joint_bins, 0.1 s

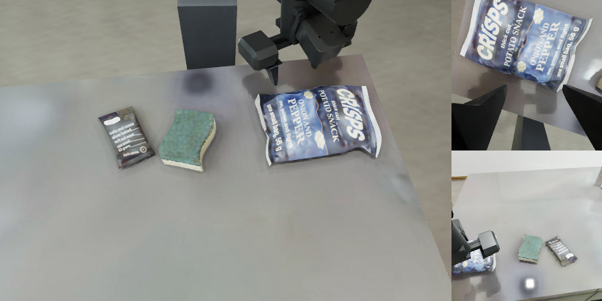R joints 25 103 78 -54 0 0, 337 160 85, 18 9 -98, 43 -90 0, 77. Camera 723 35 544, -45 1 -89, 2 100 0

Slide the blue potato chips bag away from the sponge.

136 127 126 127 131 153 255
